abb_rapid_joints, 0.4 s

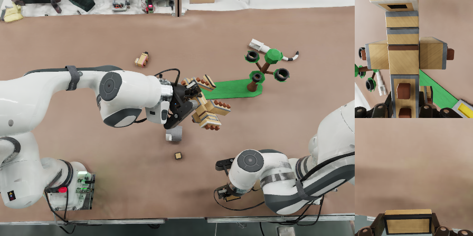R joints 139 -18 -46 -167 4 154 80, -95 -202 92, -26 -4 -96, 20 -98 -1, 63. L joints -71 -11 2 -140 2 173 82, 236 -42 349, 28 -59 -75, -38 65 -66, 31. Camera -94 18 1032, 35 1 -94, -1 -100 -1
T_ROB_R: MoveAbsJ [139.1,-18.0,-46.2,-167.3,4.3,153.6,80.0], vmax, fine, tool0;
T_ROB_R: g_MoveTo 63.0;
T_ROB_L: MoveAbsJ [-70.8,-11.3,1.5,-140.4,2.0,173.4,82.3], vmax, fine, tool0;
T_ROB_L: g_MoveTo 31.5;

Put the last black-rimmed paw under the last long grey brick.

T_ROB_R: MoveAbsJ [136.3,-18.7,-46.3,-167.2,2.4,152.0,80.1], vmax, fine, tool0;
T_ROB_R: g_MoveTo 22.9;
T_ROB_L: g_MoveTo 0.4;
